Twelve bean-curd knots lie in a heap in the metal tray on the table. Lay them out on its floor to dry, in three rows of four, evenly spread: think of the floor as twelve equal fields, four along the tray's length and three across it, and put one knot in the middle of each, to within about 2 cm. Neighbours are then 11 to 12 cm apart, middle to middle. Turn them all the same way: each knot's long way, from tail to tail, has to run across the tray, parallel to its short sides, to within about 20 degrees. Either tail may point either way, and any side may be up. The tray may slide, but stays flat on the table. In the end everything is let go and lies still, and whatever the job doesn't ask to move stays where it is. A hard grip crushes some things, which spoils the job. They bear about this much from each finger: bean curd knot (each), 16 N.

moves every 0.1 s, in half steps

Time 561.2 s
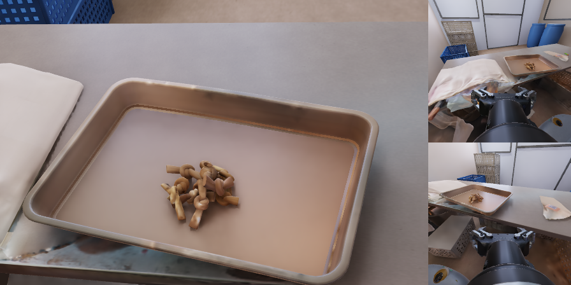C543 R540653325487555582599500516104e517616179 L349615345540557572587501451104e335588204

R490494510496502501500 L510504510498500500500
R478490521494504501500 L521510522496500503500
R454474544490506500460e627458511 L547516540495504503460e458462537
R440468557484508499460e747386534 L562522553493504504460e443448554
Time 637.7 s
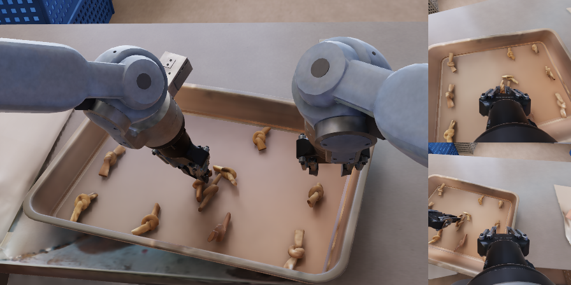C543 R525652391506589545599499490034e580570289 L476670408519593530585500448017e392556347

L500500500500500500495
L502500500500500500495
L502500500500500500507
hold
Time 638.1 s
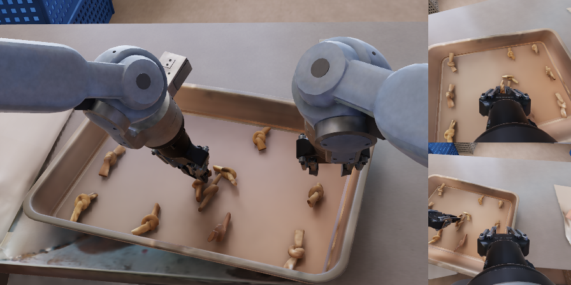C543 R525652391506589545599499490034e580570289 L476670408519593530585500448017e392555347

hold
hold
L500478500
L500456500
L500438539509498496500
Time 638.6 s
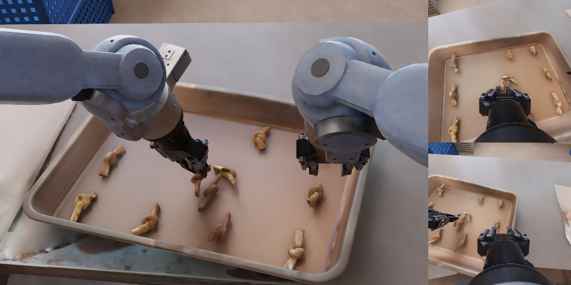C543 R525652391506589545599499490034e580570289 L476664409519593531585500448017e392553347

L497436576515494491500
L491460610518492488500
L487482631522490487500
L486508625520490490500
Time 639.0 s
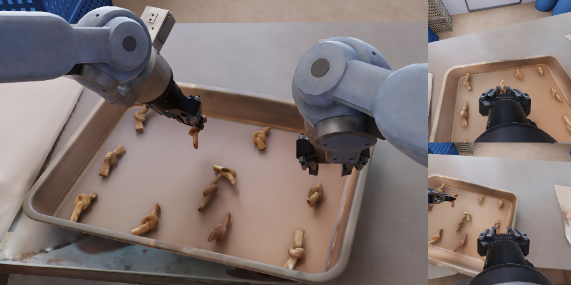C543 R525652391506589545599499490034e580570289 L475657431524586544588500452017e392555347

L487518617518492490500
L490528582513494493500
L487536549507494496500
L497526517
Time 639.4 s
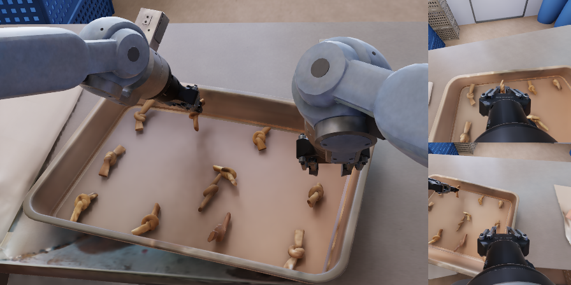C543 R525652391506589545599499490034e580570289 L473662445526581552589500455017e396562348

L497512505
hold
hold
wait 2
L502518500
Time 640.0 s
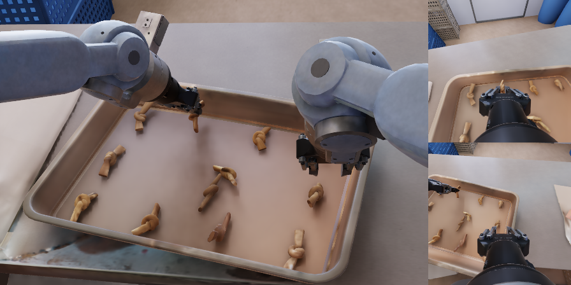C543 R525652391506589545599499490034e580570289 L473663446526581552589500455017e397564348

L502534500
L502538498
L500530500
L498516500500500500519
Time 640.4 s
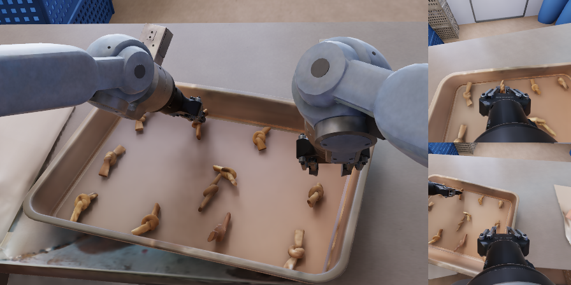C543 R525652391506589545599499490034e580570289 L474669446527581553589500455019e398567348

L495510497500500500518
L498504498500500500513
hold
hold
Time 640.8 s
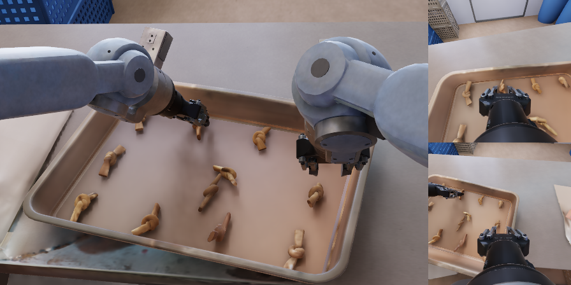C543 R525652391506589545599499490034e580570289 L474670446527581553589500455034e398567348

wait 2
L498480500
L498462500
L504448469495502503500e469468500
L509446433489502504500e463458497
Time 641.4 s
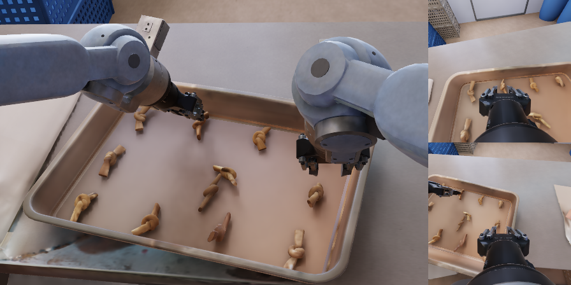C543 R525652391506589545599499490034e580570289 L472665444525582551589501455034e395564348

L519466400485504505500
L520486384481506508500
L518498374480506510500
L517494378482506510500
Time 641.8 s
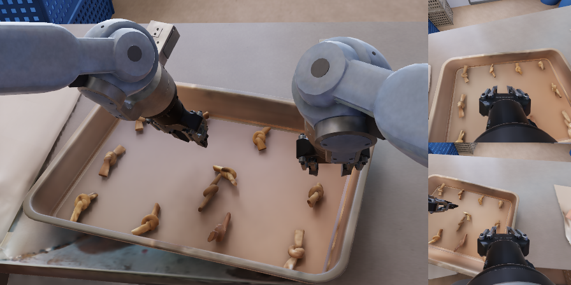C543 R525652391506589545599499490034e580570289 L474661419520590538589500454034e390556347

L516494385482506510500
L513496389481506508500
L510496418489506504500
L507496445493504504500
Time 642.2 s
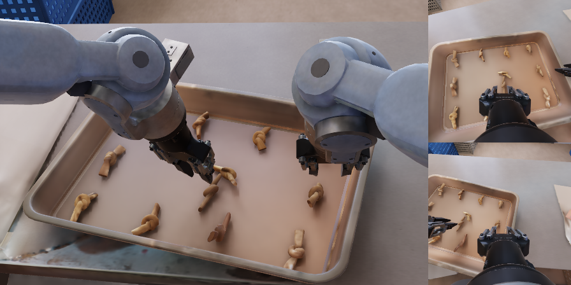C543 R525652391506589545599499490034e580570289 L476661400516595528587500451034e389552346

L503496475
L504496491
L504496497
L504498497
L504498497
L504496497
L502498498
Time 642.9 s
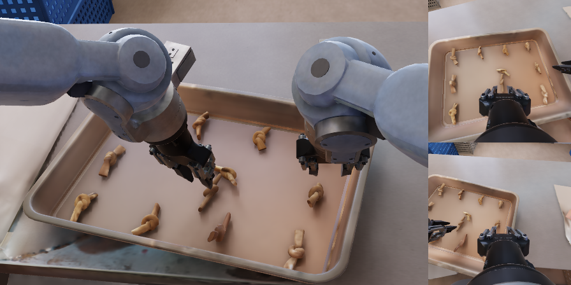C543 R525652391506589545599499490034e580570289 L476660398515595526587500451034e389551346

hold
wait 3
L509512515504508497500
L520522529509514496500
L513540524505510497500
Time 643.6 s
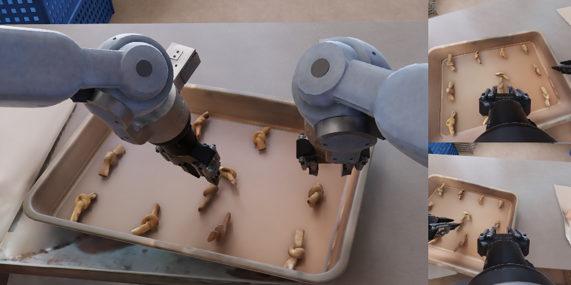C543 R525652391506589545599499490034e580570289 L479663401519594529583500445034e390554346

Re499480504 L507548513502506498500
Re499476504 L498542511
R502498502 L499532506
L499516504500500500495e510498500
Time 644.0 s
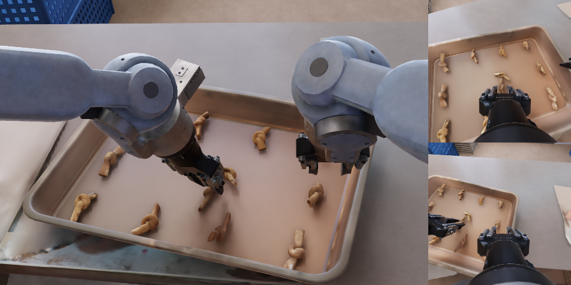C543 R525652391506589545599499490034e579568290 L480670402521593529582500443034e392558347

L498508502500500500495e508492500
L497500505502500500494
L498500502502500500494
L498500500500500500494
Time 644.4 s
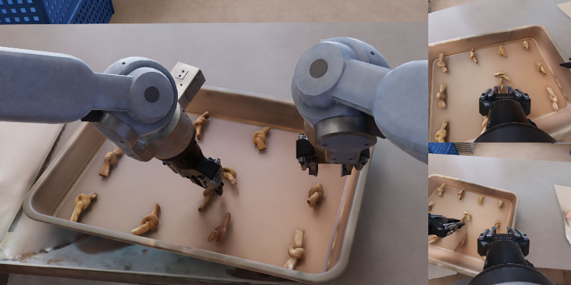C543 R525652391506589545599499490034e579567290 L480670403521593529582500443027e392557347

L496500503500500500494
L496500503500500500494
L496500503500500500494
L498500500500500500494
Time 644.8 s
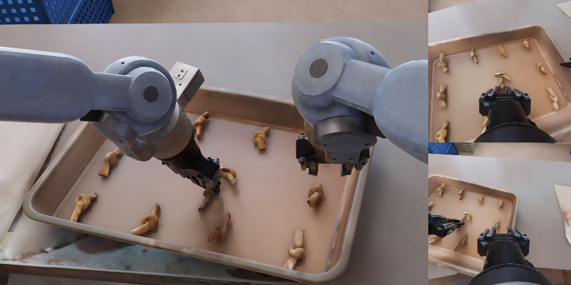C543 R525652391506589545599499490034e579567290 L480670403521593529582500443019e392557347

L500500500500500500494
L500500500500500500494
L500500500500500500494
L500500500500500500495
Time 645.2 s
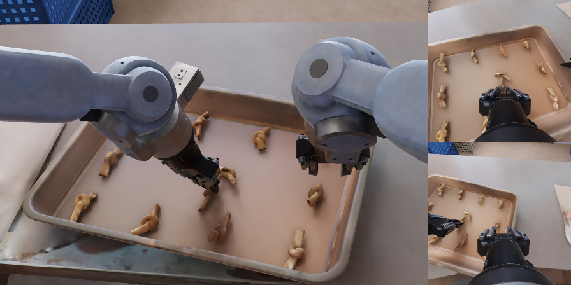C543 R525652391506589545599499490034e579567290 L480670403521593529582500443016e392557347

L500500500500500500495
R482504510496486499500 L500480500500500500507
R463508520494472499500 L500458500
R444512536491456496500 L480438522500494500500
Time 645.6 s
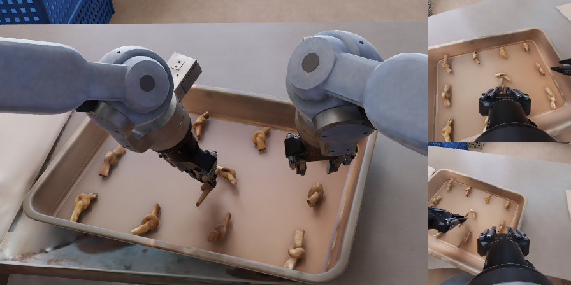C543 R518654393499591542600499506034e575564295 L479665403520594529582500443016e391554347

R433520544489444494500e428372588 L459430541500488500500
R433516550488440492500 L436462566502484500500
R448512555489440488500e369368598 L427496576502482500500
R448514557489442488500 L445528550500486500500e498504500
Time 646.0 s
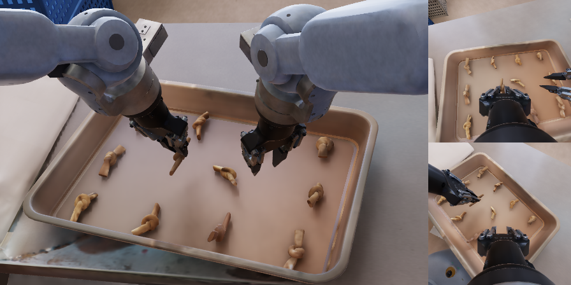C543 R499658402484595529587499550034e555542314 L467660415517593532588500453016e386551346

R446518556490442490500 L473538526500490500500e511506502
R458514545493458493500 L491524506
R470514533495474497500e420498540 L500508500
R489510518498488498500e451492522
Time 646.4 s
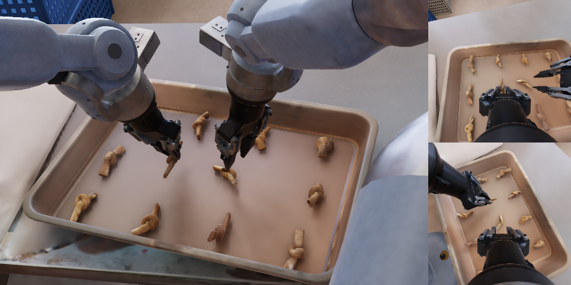C543 R489661409480596519569500573034e537540325 L464664417516593532589500455016e387552346

R506502509
R509498504
hold
hold
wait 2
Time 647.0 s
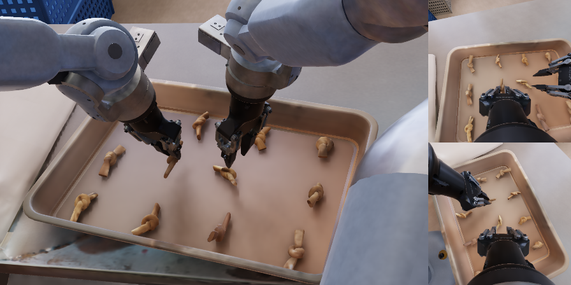C543 R490661410481596519568499573034e535540326 L464664417516593532589500455016e387552346

hold
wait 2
R488512511 L498518500500506500500
R475524519 L495534503500512500500
R472540514 L490536500498508502500
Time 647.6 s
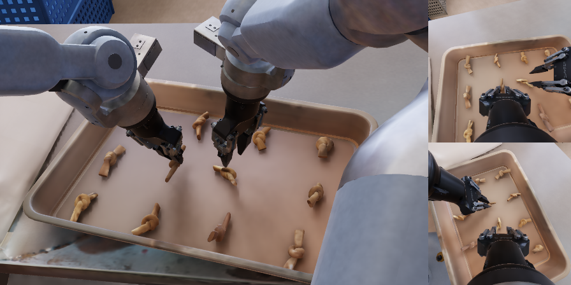C543 R487664412481596519568499573034e533542328 L464668418518593532587500451016e388554346

R481546508e463522520 L490528500
R491540506e468512514 L496514501
R496532503 L498506500e510488500
R498518500500500500495 L498500502500502500520e510484498
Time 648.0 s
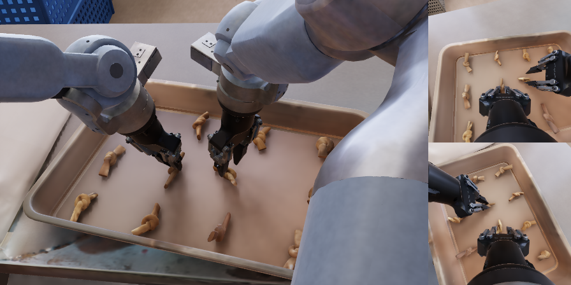C543 R486670413481596519569499573034e528545330 L464670417518593531587500450018e389554346

R496508499500500500495 L496498503500502500520
R496502499500500500494 L495498503502500500515
R496502499500500500494 L496498503
R496502499500500500494
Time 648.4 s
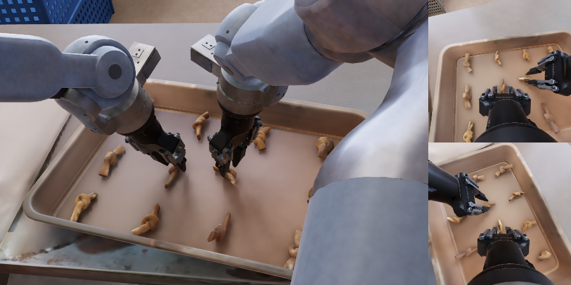C543 R486671413481596519569499573027e528546330 L464670418518593531587500450035e389554346

R496502499500500500494
R498502498500500500494
R498502498500500500494
R500502498500500500494
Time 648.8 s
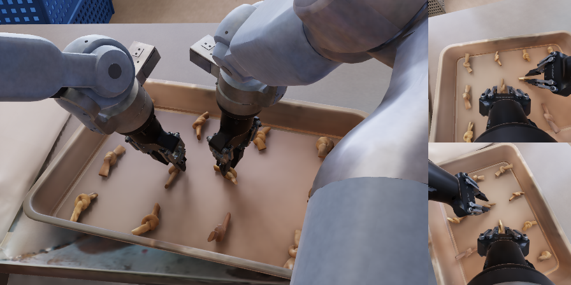C543 R486671413482596519569499573019e528546330 L464670418518593531587500450035e389554346

R500500498500500500494
R500500500500500500494
R500500500500500500494
R500500502500500500495
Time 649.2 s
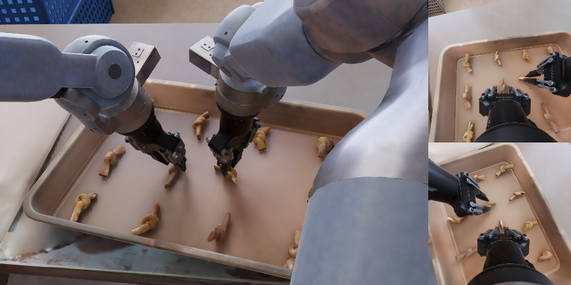C543 R485671413482596519569499573014e528546330 L464670418518593531587500450035e389553346

R500500502500500500495
R500500500500500500495
R500480498500500500507 L500478500
R500462498 L500458500
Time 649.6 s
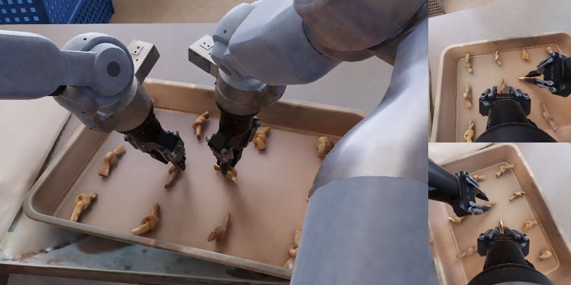C543 R485669413482597519569499573014e528545330 L463668418518593531587500450035e387552346

R506462499500522502500 L473432509502502500500
R509476494500542502500 L447420513504504497500
R511492484500556500500e512478489 L411438524507506496500
R507494482500564500500e500478492 L393466525507508496500e433452471
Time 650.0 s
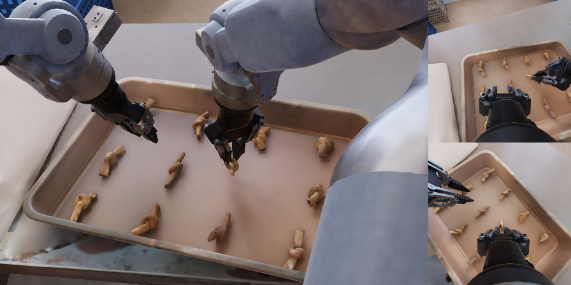C543 R488665412488596525590499544014e531540328 L451655421522591534584500446035e376544342

R511496484500564498500 L384486521504506497500e443458471
R509496484498564500500 L383484527506506499500
R511496485500564500500 L413488522
R510496488500564498500e562576496 L441494512502502498500
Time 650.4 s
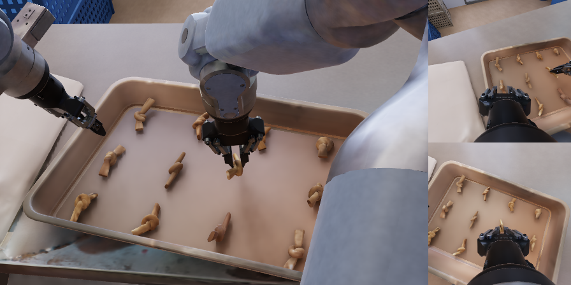C543 R491664410503596527600498497014e532541327 L431652426525590536582500443035e366538337

R509498484500556498500e588620491 L478494504e509474494
R504504481499552506500e571620490 L489498504e526468499
R493504487499526506500 L498498502
R491502496499506504500
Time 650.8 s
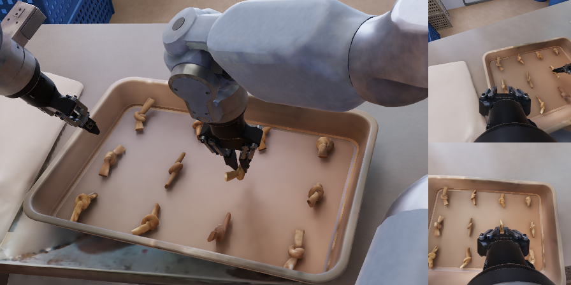C543 R492664407509596525595499470014e543558326 L429652426526590536582500442035e367535336

hold
hold
hold
R506516499
R507534496500498500500
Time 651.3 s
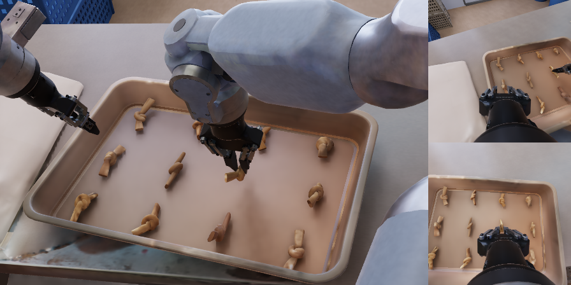C543 R492665407509596525595499470014e543558326 L429652426526590536582500442035e368535336

R507536495e515552495
R507528496e519560492 Le525480501
R497514496498500502521 Le525480501
R498504498500500500521 L494500501
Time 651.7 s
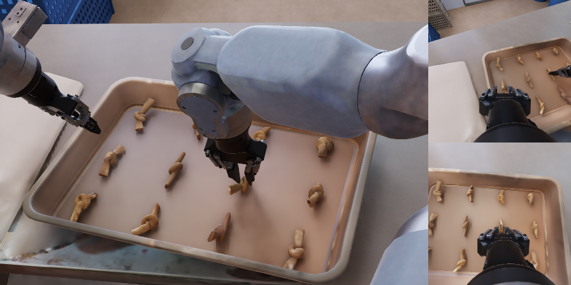C543 R493671406509597525596499471019e546567325 L430652426526590536582500442035e370532336

R500498502502500500515 L496502501
R500498502500500500505 L500502498
hold
hold
